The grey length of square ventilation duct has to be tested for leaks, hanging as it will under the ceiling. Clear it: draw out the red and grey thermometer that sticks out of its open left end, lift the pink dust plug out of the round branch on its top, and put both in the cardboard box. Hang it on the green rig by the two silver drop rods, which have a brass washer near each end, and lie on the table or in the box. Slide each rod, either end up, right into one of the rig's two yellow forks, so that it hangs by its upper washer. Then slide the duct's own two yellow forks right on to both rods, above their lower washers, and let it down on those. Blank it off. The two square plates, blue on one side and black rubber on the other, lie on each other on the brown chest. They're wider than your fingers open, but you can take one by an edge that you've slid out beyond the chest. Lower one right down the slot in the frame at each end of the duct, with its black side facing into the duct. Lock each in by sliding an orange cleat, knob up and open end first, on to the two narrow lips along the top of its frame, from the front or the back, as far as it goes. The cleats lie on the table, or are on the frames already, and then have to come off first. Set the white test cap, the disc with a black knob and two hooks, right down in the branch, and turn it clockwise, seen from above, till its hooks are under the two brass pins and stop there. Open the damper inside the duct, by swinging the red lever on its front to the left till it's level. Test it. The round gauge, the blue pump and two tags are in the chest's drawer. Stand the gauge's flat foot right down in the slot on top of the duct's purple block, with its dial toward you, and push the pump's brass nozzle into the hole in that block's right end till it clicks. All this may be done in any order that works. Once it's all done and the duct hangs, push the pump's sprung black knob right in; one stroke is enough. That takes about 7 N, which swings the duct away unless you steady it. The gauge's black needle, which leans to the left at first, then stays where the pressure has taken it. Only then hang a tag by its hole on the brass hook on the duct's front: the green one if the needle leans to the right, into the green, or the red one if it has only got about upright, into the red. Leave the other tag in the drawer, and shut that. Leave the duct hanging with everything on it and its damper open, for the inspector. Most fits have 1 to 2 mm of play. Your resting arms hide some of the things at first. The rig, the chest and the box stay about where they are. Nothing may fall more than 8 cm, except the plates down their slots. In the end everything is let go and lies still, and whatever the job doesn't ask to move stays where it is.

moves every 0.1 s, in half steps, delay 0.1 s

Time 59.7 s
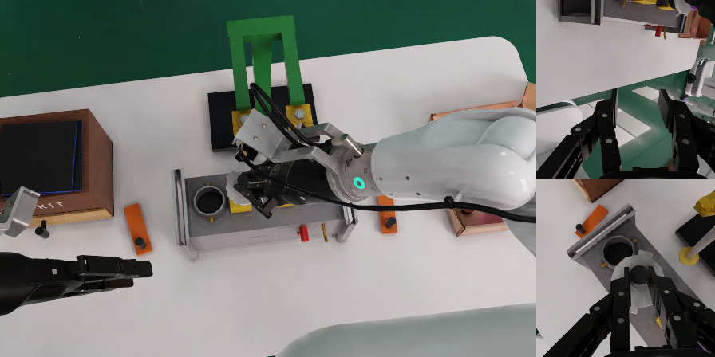C570 R486689316444579525547506588019e584613260 L456677281567572516570431517043e387596214

R424540497512492503490
R456538496506496501490
R474528494
R490514497
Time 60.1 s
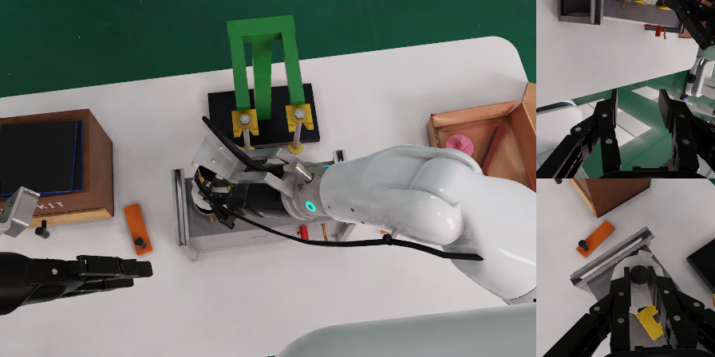C570 R474697317442576528543499590019e578619259 L456677281567572516570431517043e387596214

R494504499e504496500
R494498499
R496494502
R498494504
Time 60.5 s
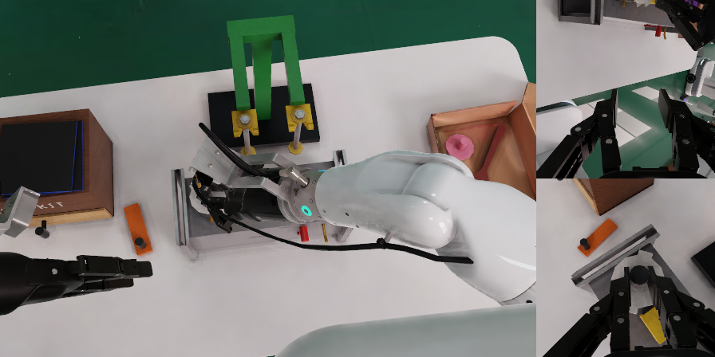C570 R473698316442576528543499591019e577620259 L456677281567572516570431517043e387596214

R498496502
R498496502
hold
hold
hold
